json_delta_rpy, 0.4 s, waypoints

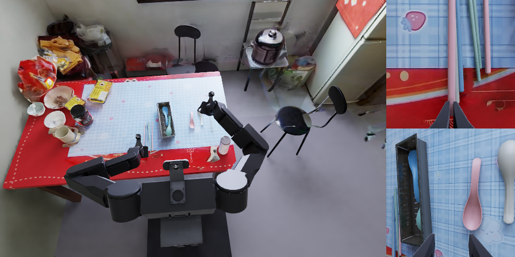R 572 -145 175, 42 52 -74, 0 -82 -57, 29. L 370 231 62, 41 -3 -91, -2 -100 3, 3. Camera -181 -47 1259, 50 -3 -87, -8 -100 -1

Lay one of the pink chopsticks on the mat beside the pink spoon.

{"right": {"position": {"x": 0.4, "y": -3.1, "z": -0.1}, "rotation": {"roll": -0.1, "pitch": -0.1, "yaw": -0.1}, "grip": 0.28}, "left": {"position": {"x": -3.9, "y": 13.8, "z": 30.8}, "rotation": {"roll": 1.2, "pitch": -0.7, "yaw": 0.3}, "grip": 0.00}}
